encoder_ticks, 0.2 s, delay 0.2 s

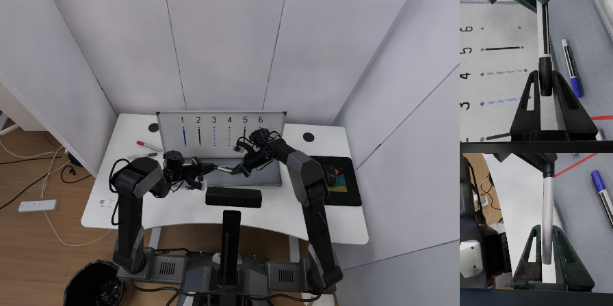R joints 31 131 -107 42 40 -29, 348 4 145, -15 72 -67, 87 -22 -43, 13. L joints -20 116 -31 -64 -37 87, 363 94 138, 47 -81 -35, -48 10 -87, 14. Camera -109 5 1059, 51 2 -86, 8 -100 3
2398,3537,831,2525,2502,1717,13,1823,3362,1695,1325,1627,3041,14

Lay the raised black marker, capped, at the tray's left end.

2400,3530,847,2504,2515,1710,0,1818,3360,1694,1323,1593,3049,0
